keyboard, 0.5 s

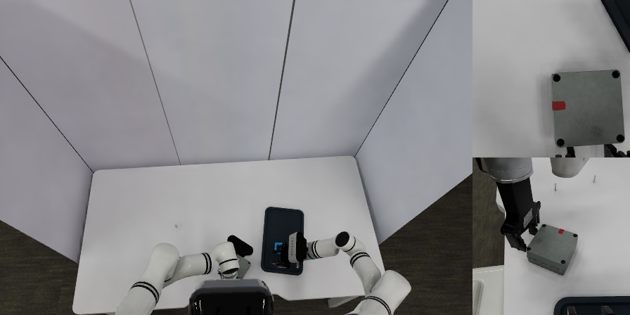R 142 1319 312, -61 79 7, 11 0 99, 34. L -29 1368 239, 0 100 1, 85 0 -53, 40. Camera 1401, 0 87 49, 100 0 0

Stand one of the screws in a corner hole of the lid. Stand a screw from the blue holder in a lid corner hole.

L> a50 r4 s9 i1 q19 l1
